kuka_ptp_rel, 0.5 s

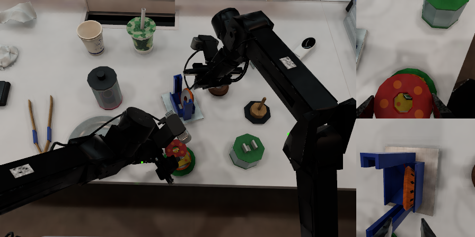R joints 21 130 123 -70 -22 6, 439 -73 111, 4 41 -91, 30 -88 -38, 27. L joints -46 88 51 -8 11 12, 263 -4 94, 32 -62 -71, -88 -48 2, 54. Camera 8 -6 737, 47 -1 -88, 1 -100 2

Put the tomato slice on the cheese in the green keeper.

R: GRIP(26.1)
L: PTP_REL {A1 -1.34, A2 1.40, A3 0.16, A4 1.35, A5 -0.93, A6 -0.96}
L: GRIP(52.3)
